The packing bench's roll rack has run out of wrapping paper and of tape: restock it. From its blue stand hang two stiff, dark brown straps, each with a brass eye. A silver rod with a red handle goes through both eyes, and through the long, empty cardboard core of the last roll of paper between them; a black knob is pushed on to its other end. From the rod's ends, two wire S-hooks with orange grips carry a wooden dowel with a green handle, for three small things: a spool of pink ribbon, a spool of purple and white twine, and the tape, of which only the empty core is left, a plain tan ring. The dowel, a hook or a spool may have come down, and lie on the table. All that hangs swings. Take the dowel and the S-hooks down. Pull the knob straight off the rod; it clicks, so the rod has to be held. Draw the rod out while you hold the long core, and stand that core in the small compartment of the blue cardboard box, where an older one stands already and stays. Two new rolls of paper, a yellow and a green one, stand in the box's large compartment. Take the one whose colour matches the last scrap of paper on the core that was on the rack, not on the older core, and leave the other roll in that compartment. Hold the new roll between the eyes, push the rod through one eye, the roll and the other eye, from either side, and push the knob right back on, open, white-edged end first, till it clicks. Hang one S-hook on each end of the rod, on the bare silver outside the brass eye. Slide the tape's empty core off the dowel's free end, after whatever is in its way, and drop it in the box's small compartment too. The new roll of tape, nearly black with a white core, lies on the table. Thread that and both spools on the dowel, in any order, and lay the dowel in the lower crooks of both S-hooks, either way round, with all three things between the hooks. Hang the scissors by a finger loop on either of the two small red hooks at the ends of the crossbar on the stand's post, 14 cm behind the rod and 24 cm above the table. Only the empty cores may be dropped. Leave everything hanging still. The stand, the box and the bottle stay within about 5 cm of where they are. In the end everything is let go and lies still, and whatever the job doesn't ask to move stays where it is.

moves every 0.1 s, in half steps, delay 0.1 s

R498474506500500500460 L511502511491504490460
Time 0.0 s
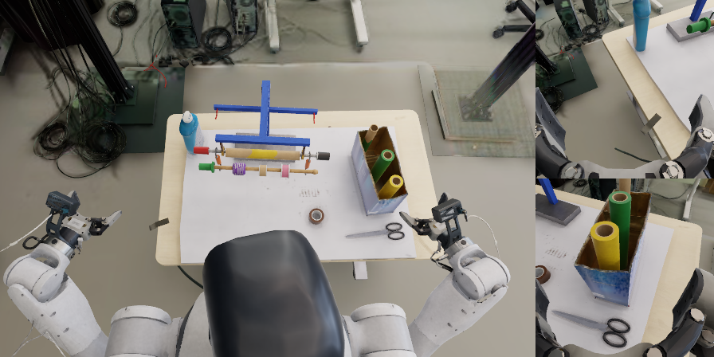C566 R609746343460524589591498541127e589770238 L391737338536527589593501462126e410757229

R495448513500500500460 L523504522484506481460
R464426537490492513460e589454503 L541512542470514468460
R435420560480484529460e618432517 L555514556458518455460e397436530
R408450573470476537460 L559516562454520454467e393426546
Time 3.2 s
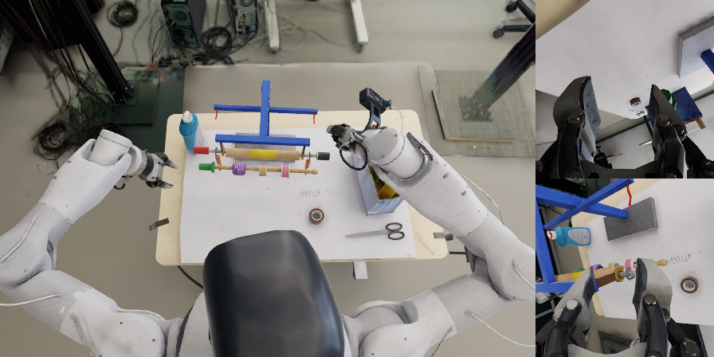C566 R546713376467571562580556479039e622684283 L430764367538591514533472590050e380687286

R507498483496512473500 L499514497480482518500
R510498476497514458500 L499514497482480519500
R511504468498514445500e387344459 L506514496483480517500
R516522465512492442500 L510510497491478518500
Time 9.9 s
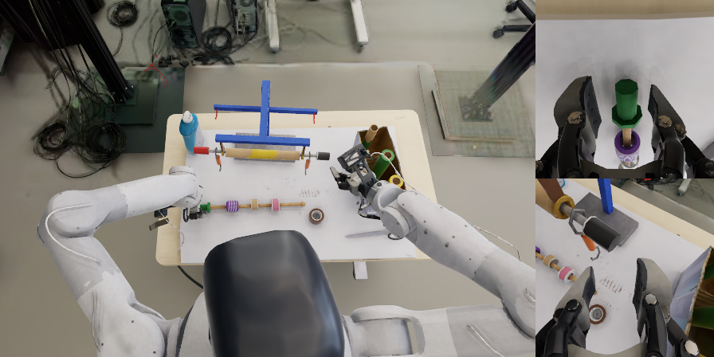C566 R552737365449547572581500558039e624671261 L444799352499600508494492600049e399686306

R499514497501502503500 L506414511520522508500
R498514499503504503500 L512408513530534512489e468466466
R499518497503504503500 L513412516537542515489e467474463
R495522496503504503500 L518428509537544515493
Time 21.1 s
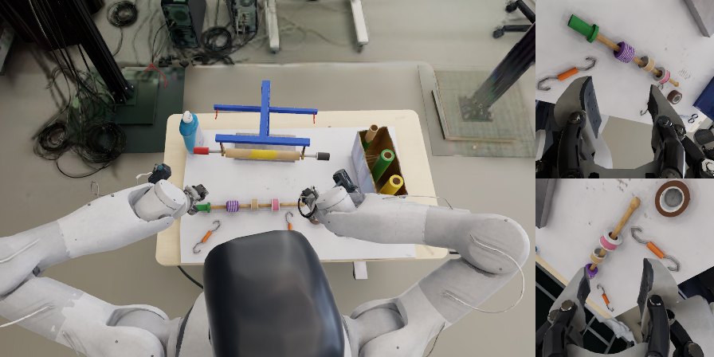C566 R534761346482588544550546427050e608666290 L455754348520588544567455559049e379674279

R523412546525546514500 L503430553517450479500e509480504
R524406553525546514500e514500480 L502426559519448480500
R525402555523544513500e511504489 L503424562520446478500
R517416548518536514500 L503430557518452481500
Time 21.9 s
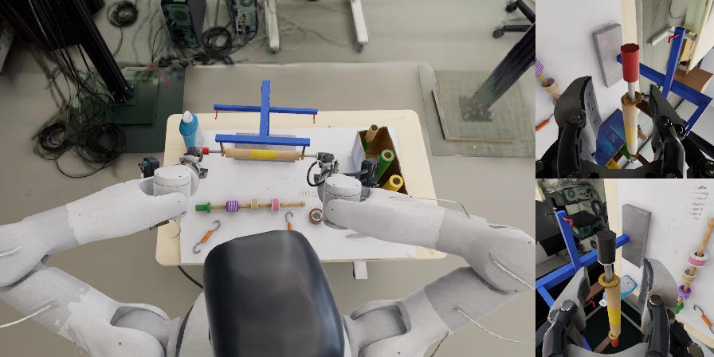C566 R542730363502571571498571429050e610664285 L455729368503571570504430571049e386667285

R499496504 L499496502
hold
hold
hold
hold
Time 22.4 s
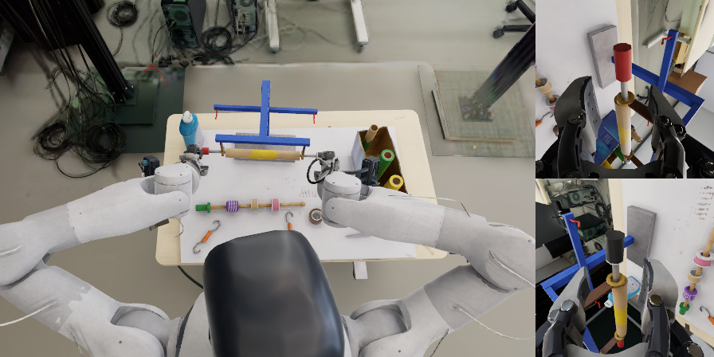C566 R542730364502570571498571430050e610665286 L456729368503571570503430571049e386668286

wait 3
R500512511 L500512511
R500522522 L500522522
R501534530 L501536530
R502540538e493526534 L501542535
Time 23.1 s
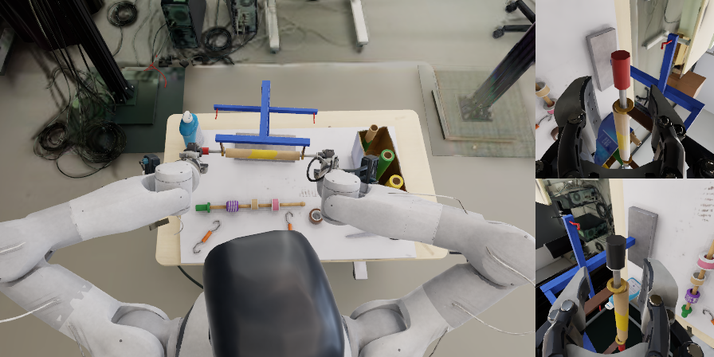C566 R542732367502570571497571430050e610666288 L455731371503571570503430571049e387669287

R503536531e497528529 L500536528
R501528520 L501526520
R500512511499500502460 L500514511500500500460
R499506504500500500460 L501506503500500500460
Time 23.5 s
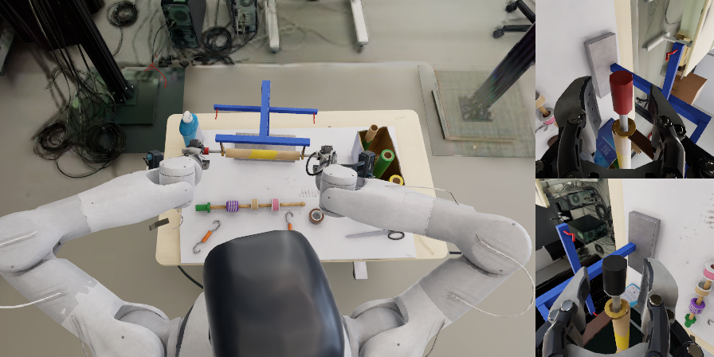C566 R543738372502570571497571430043e609670292 L455737376502571570503430571043e389670291

R499502502500500500464 L502502501500500500464
R500502500498500499479 L504502501500500500480
R500502500498500499479 L504502501500500500480
R498502499501500498479 L502502501500500500480
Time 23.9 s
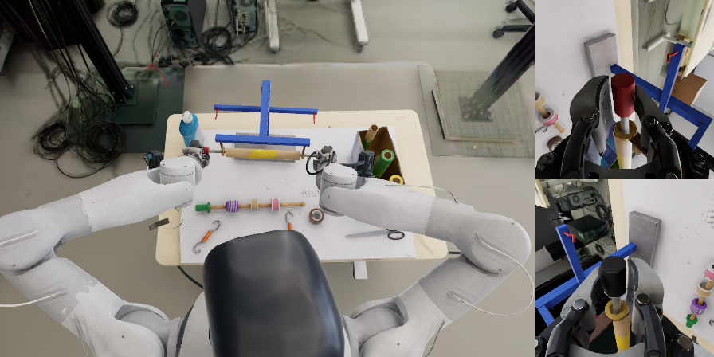C566 R543738373502570571496571430023e609670293 L455738376502571570502430571020e389670291

hold
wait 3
R503502499
R507502499
R514502497
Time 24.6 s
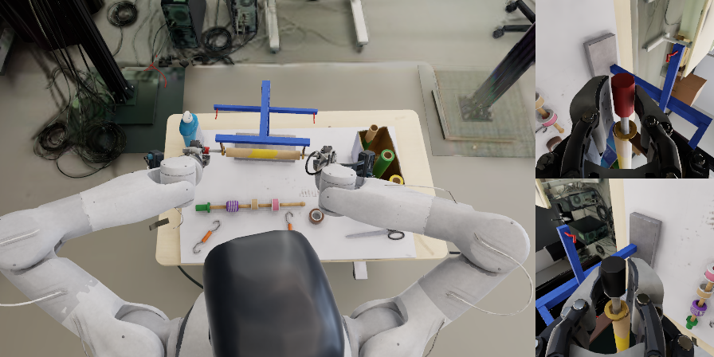C566 R543738373503570572497572430023e609670293 L455738377502571570502430571020e389670291

R519502497
R529502499
R537502500
R532502500
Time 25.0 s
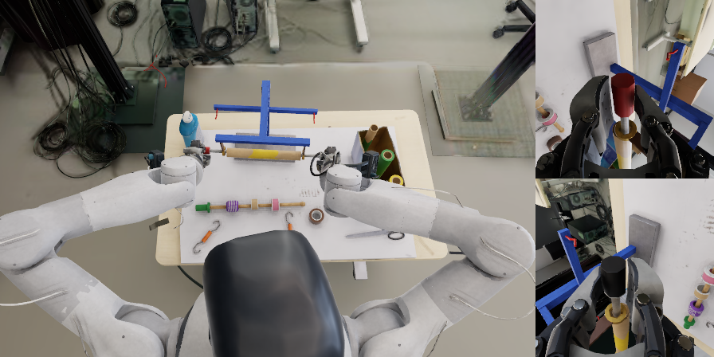C566 R546738372502570571497571430023e611671291 L455737377502571570503430571021e389670291

R526500500
R516496502e517516490
R509494504e510512496
R503496503
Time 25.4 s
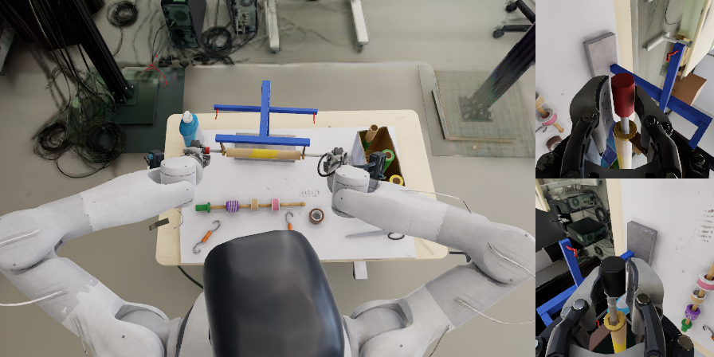C566 R550739372502571571497571430023e615674288 L455738377502571570502430571021e389670291

R503496503
R503496503
R503496503
R504496501
R504498501
hold
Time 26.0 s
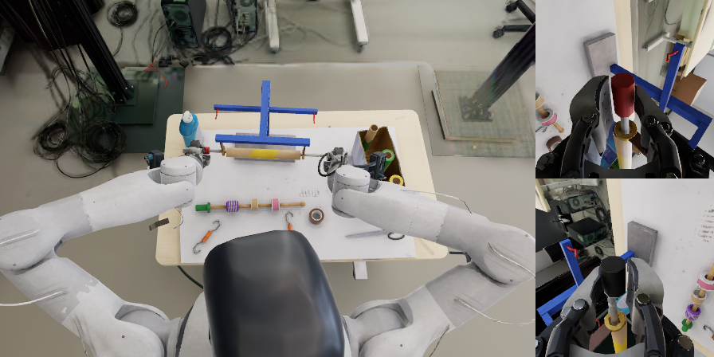C566 R550739372503570571497571430023e615674288 L455738377502571570502430571021e389670291

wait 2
R505516487496500500505 L501500498500500500505
R510534474491500501500 L501498498
R518570445481498499500
R524596424475498498500
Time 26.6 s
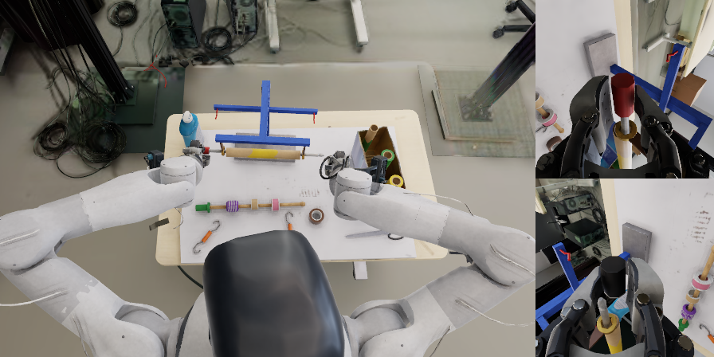C566 R552745367502574567497567426023e617677287 L455738377502571570502430571021e389670291

R524610413468498498500
R520612411466498499500e525554493
R509614409460498499500e513550510
R496616408455498499500
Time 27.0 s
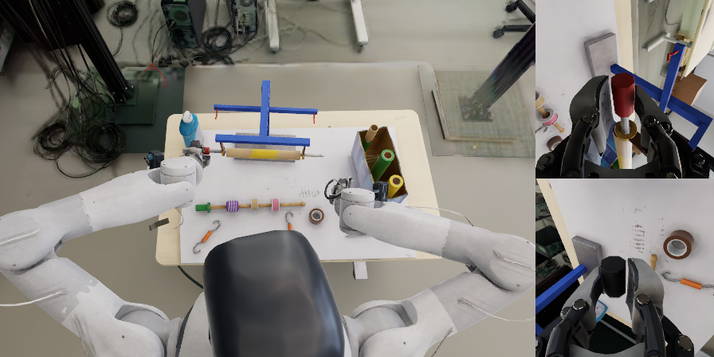C566 R557764352503586551498551414023e621684286 L455738376502571570502430571021e389670291

R486612412451498498500
R479612412445496497500
R479602423449496497500e465538559
R482594432456498497500e468552554
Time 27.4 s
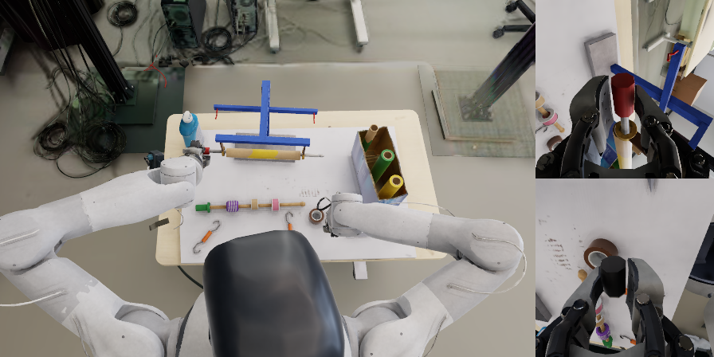C566 R553789332503599513500513401023e616689295 L455738376502571570502430571021e389670291

R486578455472498500500
R493562480487498499500
R499540491
R500526496e500528504
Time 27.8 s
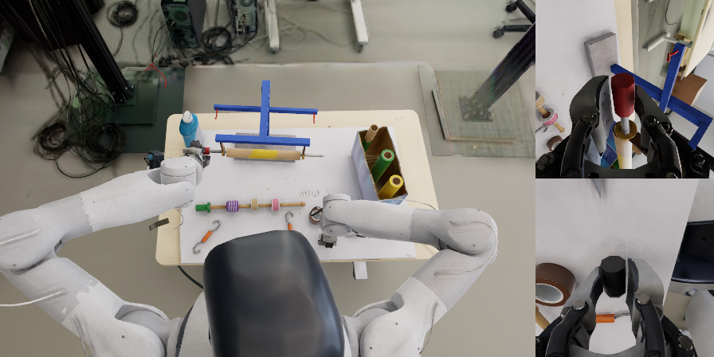C566 R551800327503600501500501400023e612696301 L455738376502571570502430571021e389670291

R499512497e504522500
R498506495
R499502497500500500520
R499502497500500500520
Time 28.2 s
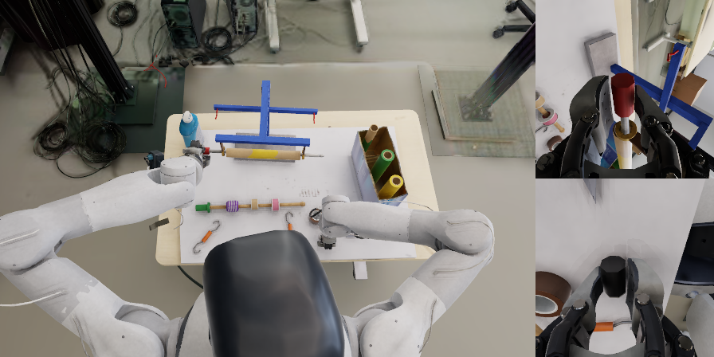C566 R551803327504600500500500400026e612699301 L455738376502571570502430571021e389670291

R499500497500500500514
hold
hold
hold
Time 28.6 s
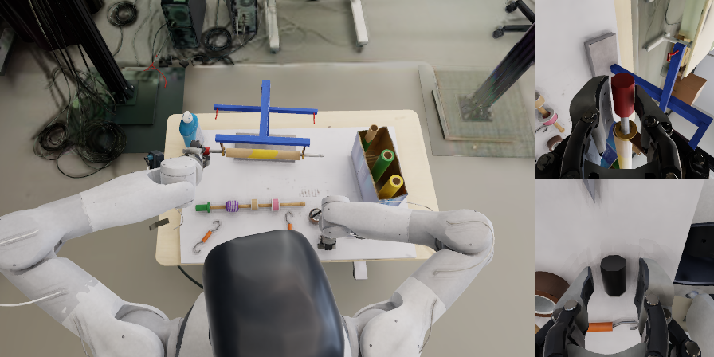C566 R551803327504600500500500400042e613698301 L455738376502571570502430571021e389670291

hold
R500480500
R499460502
R474442528523494501500
R451434552542488502500e501492498
R433434559553484502514e488496513
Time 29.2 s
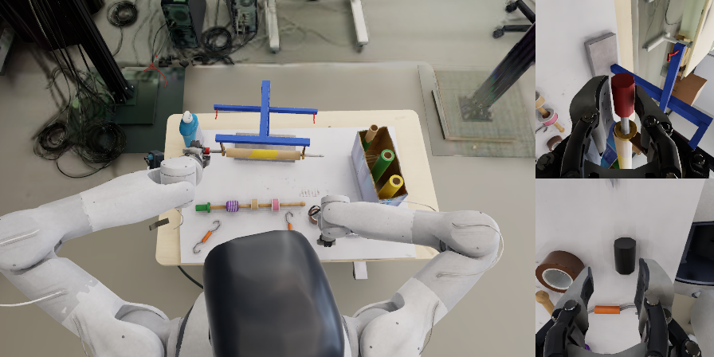C566 R549794331504599512502511401042e613696301 L455738376502571570502430571021e389670291

R425440565561484505514
R422442561561480505508
R427444559559482502500
R435442554557482503500
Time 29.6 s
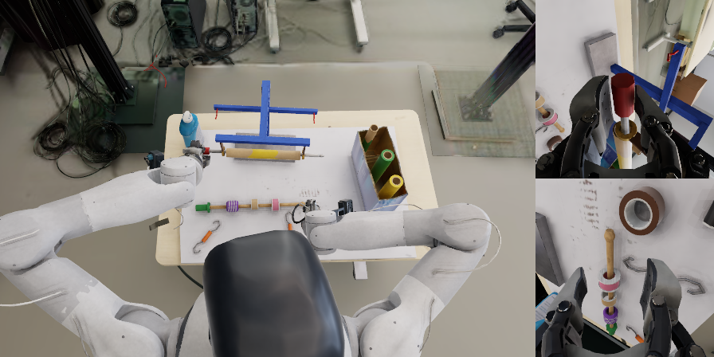C566 R534781346498584555511555417056e608695305 L455738376502571570502430571021e389670291

R442442548555478507500
R456440540551476512500
R468440530545476512500
R482434523543474515500
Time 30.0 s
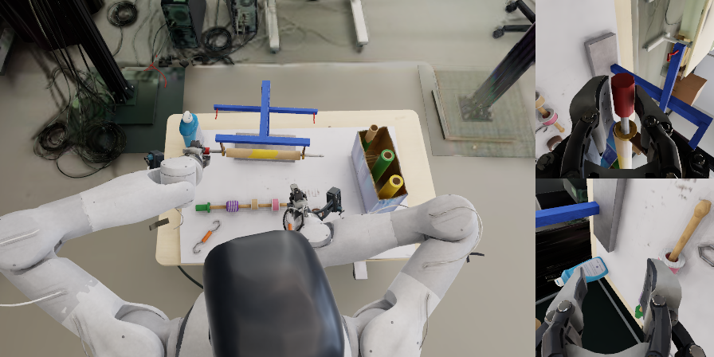C566 R522765358479550584517586453056e606694306 L455738376502571570502430571021e389670291

R491430518540470518500e561510449
R506430511535466520500e583516421
R516426509534466522500
R521430506530470521500
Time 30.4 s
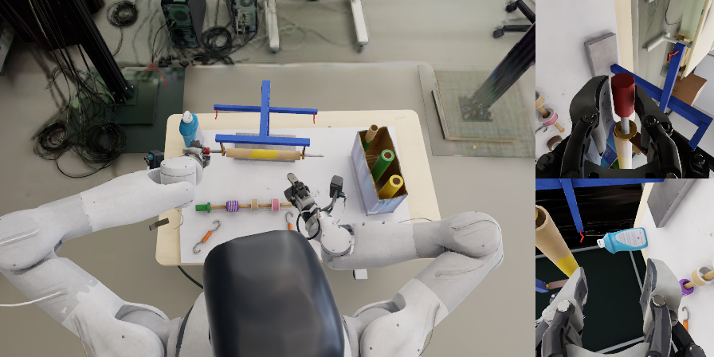C566 R519751360453523586511597480056e615695297 L455738376502571570502430571021e389670291

R520436508527472519500
R516456509520482514500
R514474508514490508500e517518473
R506490502506494502500e509512484
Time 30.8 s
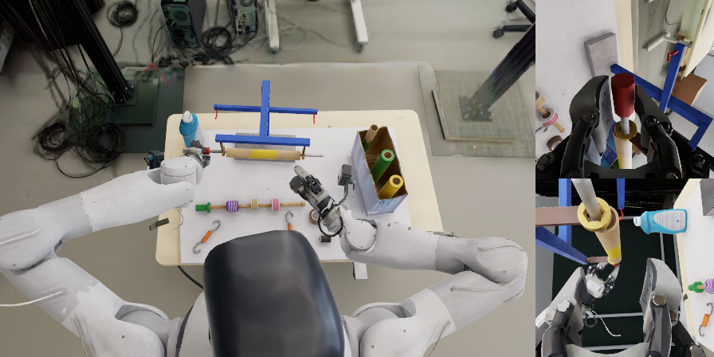C566 R522739360437501577500600499056e624698285 L455738376502571570502430571021e389670291

R505498504
hold
hold
R493500517
R487500533
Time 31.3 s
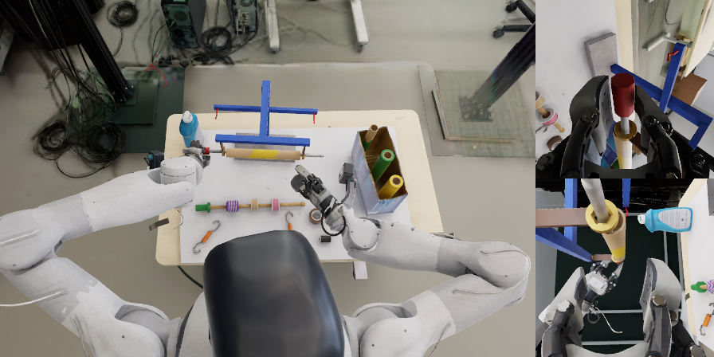C566 R522738361436500577500600500056e625699284 L455738376502571570502430571021e389670291

R479498548
R476500555
R480500546
R485500533e484508524
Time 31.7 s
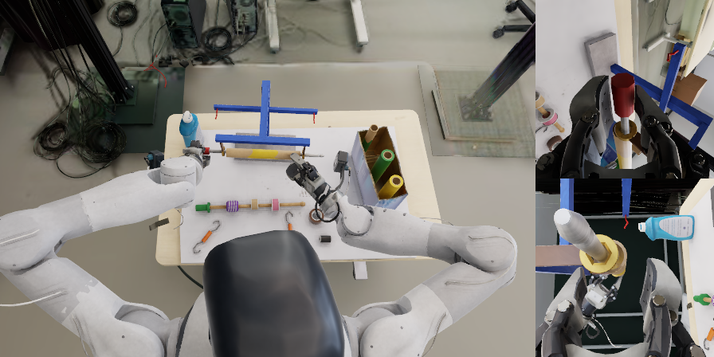C566 R519738371436500577500600500056e620697292 L455738376502571570502430571021e389670291

R491500516500500500460e494510510
R496502505500500500460
R496502500500498500460
R498502499500500500473
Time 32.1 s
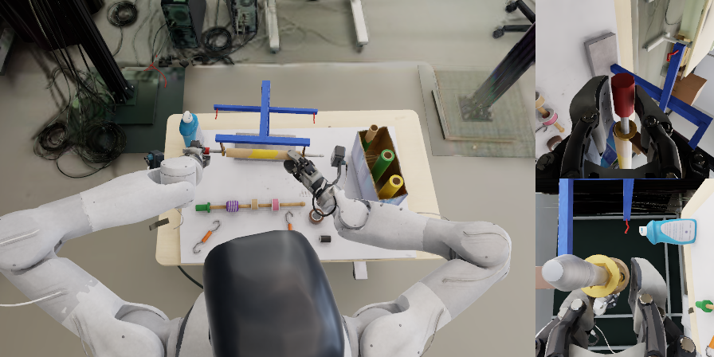C566 R517738374436499577500600500029e619698294 L455737376502571570502430571021e389670291

R498502499500500500473
R496502499500498500473
hold
hold
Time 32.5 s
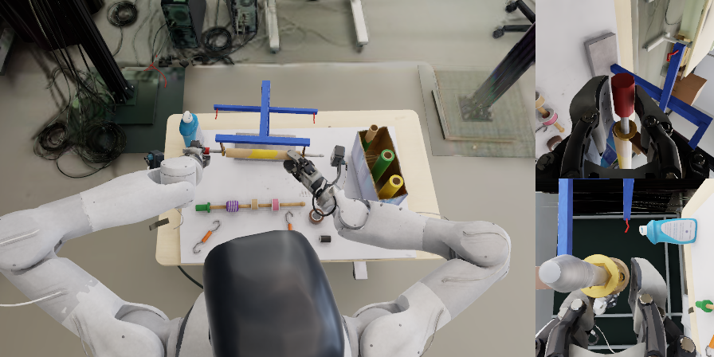C566 R517738374436499577499600501029e619698294 L455737376502571570502430571021e389670291

hold
R500498500 L482500501
L467500502
R500494500 L451500504
R502492501 L445500504
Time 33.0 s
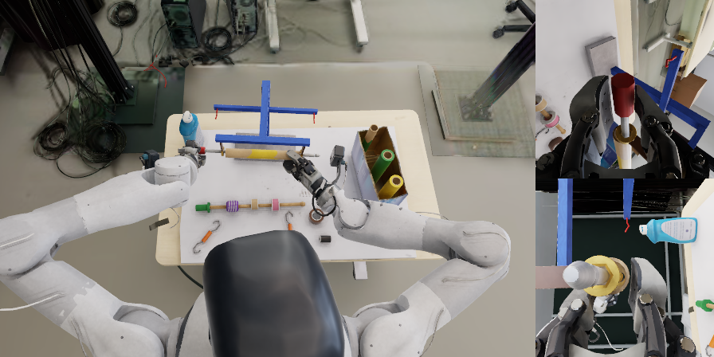C566 R517738374435499576499600500029e618697294 L451737377502571570503430571021e386671288

R502490501 L439500501
R502490501 L439500501
R502492501 L428500503498500499500e465530454
R502494501 L414502504494500500500e465534452
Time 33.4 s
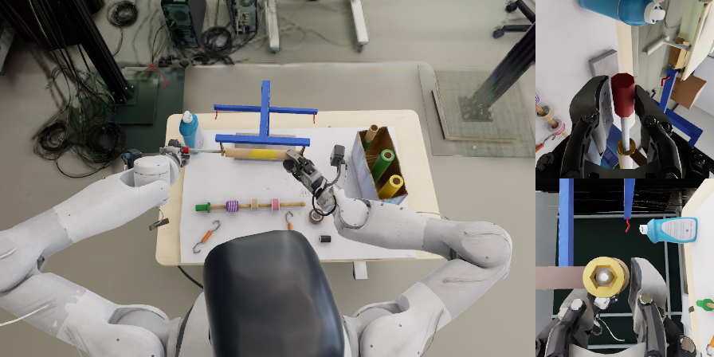C566 R517737374435500576500600500029e619697294 L439737377503571570503430571021e380674280

R502496501 L403502504492498499500
R502496501 L400502503491498501500
R502496501 L397502504491496501500
L396502506489496500500
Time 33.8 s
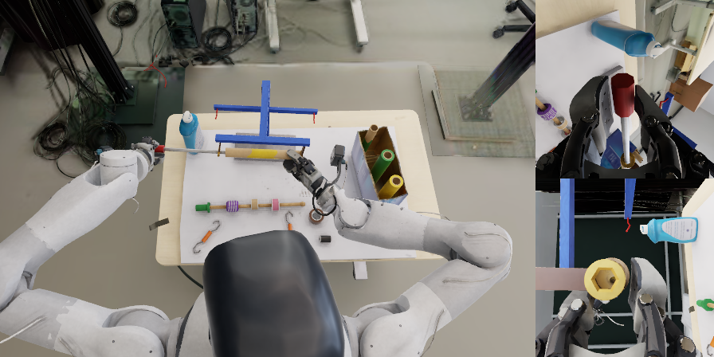C566 R517737374435500576500600500029e619697294 L420737378503575566504434575021e374680271

L396502506489498500500
L395502505491498501500
L402502504491496501500
L409502502491496501500
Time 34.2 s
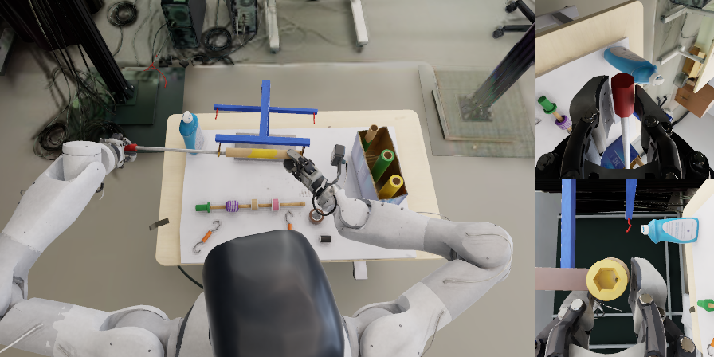C566 R517736374435499576499600500029e619697294 L400738378503580560504440580021e372682266

L434500504e497510497
L456500502e498508499
L482502501
L494500500
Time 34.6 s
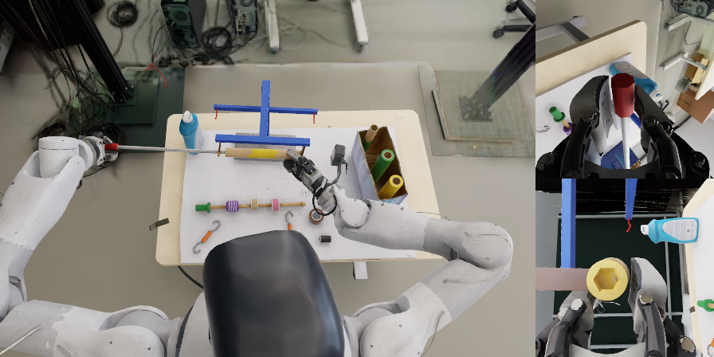C566 R517736374435499576499600500029e619697294 L388738379502582558503442582021e372683265

hold
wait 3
R499500491501506498490
R499500482500512500490
R491502468498516499490
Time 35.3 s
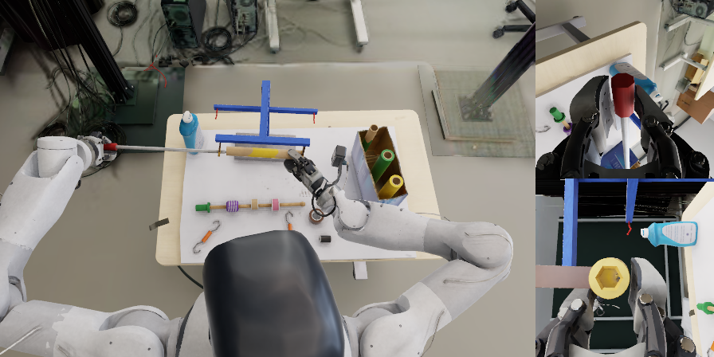C566 R518736373439499579500600501029e619697294 L388738379502582558503442582021e372683265

R490504461498520499490
R492504456499520502490
R494504455497518501490
R517510464497508497490
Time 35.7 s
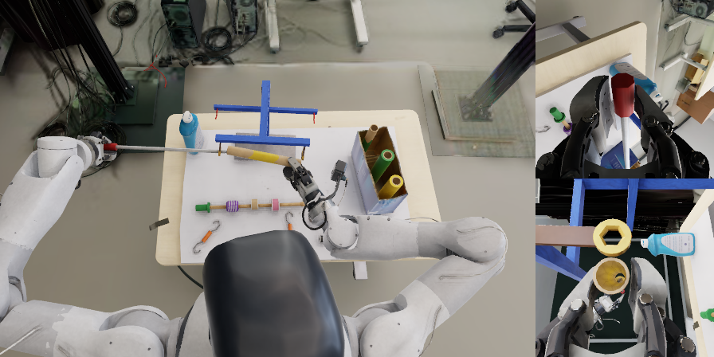C566 R518736367452499588500600501029e617698296 L388738379502582558503442582021e372683265

R537512472498498495490e543520446
R540548486493492475490e547516437
R523578490489482457490
R522580498488478450490
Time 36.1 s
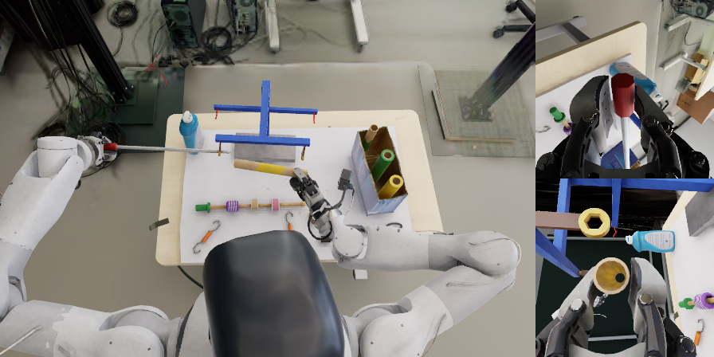C566 R523745361447512584518598497029e623699288 L388738379502582558503442582021e372683265

R528576505487480447490
R542536515488484450490
R554502522487486452490e522484451
R568460536488490454490e522486446
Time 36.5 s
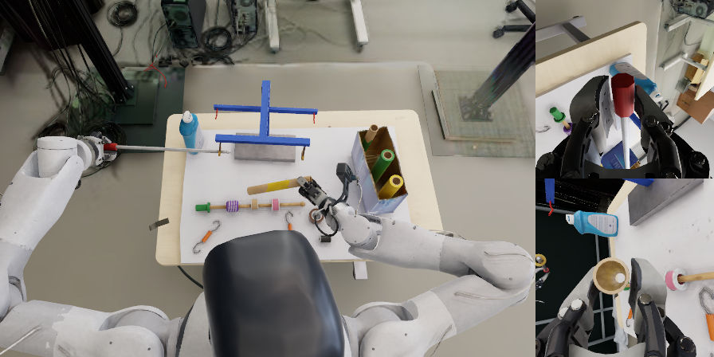C566 R529756361445539574551586492029e626695281 L388738379502582558503442582021e372683265

R575436545490494460490
R579410551493498465490
R581404550490500466490
R581398552492500467490
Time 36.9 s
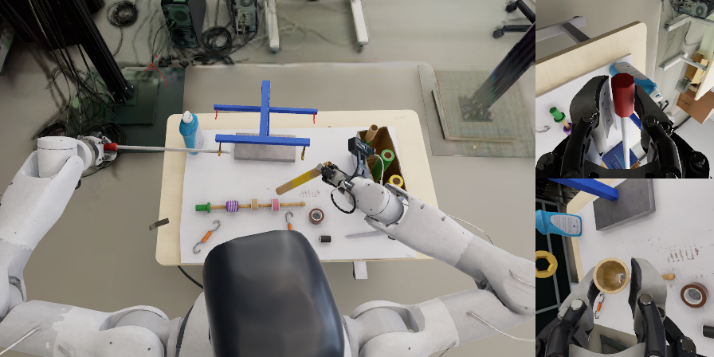C566 R544745368457562565575565487029e628690274 L388738379502582558503442582021e372683265

R582398552494500467490e481442505
R584400553498498467490e475442507
R584402553498496467490
R589408553502494464490
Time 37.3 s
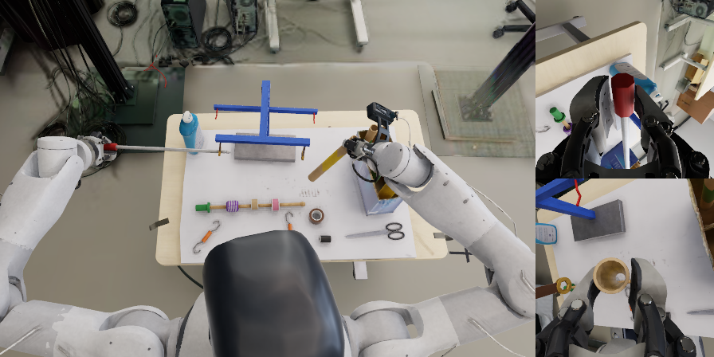C566 R561726377472575560589544486029e624678274 L388738379502582558503442582021e372683265

R592412556506490464490
R595422558514484465490
R599428559522480466490e495492502
R591446552523478470490e506510502
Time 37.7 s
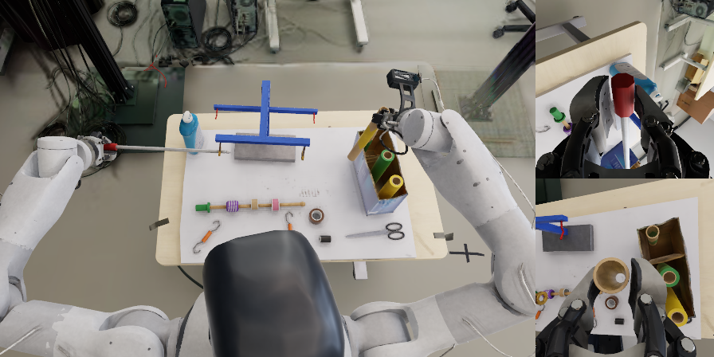C566 R580709389486575564598519499029e618667275 L388738379502582558503442582021e372683265

R576456546521478474490
R552474532514484482490
R535486520508490490490
R518496509504496495490
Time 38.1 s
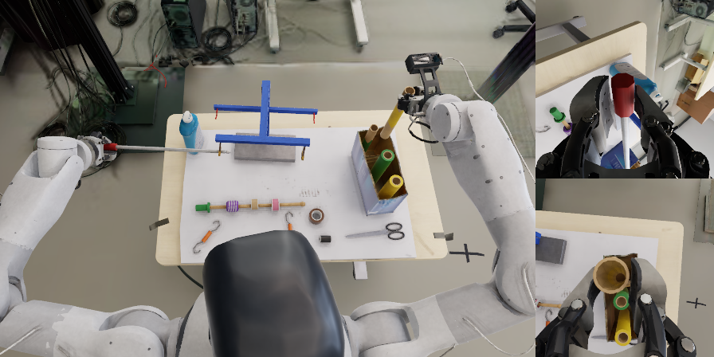C566 R593700397488568572599501515029e618668275 L388738379502582558503442582021e372683265

R507502503
hold
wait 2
R500524500502500501490
R500544500
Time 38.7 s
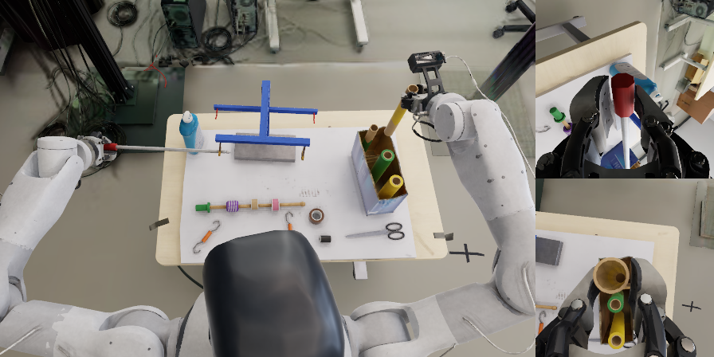C566 R594701398488566574599500516029e619670275 L388738379502582558503442582021e372683265

R501588496
R501616498499502502490
R504636495497516503490e524560510
R506636496496530500490e519556518
